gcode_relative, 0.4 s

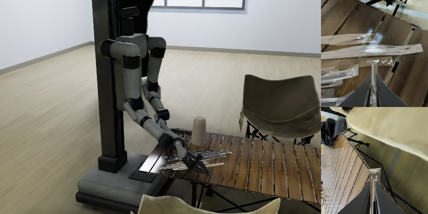R 588 -355 72, 88 -5 -48, -45 -43 -78, 6. L 354 -202 23, 36 -57 -73, -84 -54 1, 7. Base. Camera 867 -1673 875, -34 88 -34, 93 36 0

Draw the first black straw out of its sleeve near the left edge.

T1 G91 G1 X0.0 Y0.0 Z0.0 A0.0 B0.0 C0.0 S0.0
T2 G91 G1 X1.9 Y0.0 Z-2.4 A0.0 B-0.1 C0.1 S21.8
